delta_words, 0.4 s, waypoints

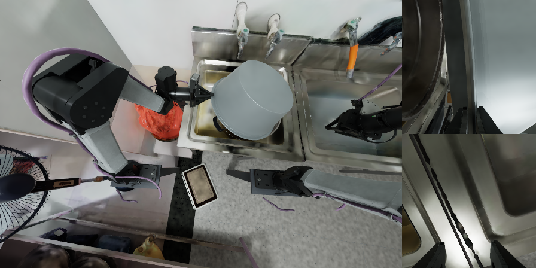R 514 417 138, 6 99 14, 89 1 -46, 31. L 37 423 293, 99 11 2, 10 -99 11, 4. Camera 542, -1 96 27, 100 1 0

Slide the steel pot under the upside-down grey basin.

R right 9 up 15 away 18 tipaway 4 ccw 2 tipright 3 open 1 L right 28 up 3 away 13 tipaway 3 cw 2 tipright 4 close 4
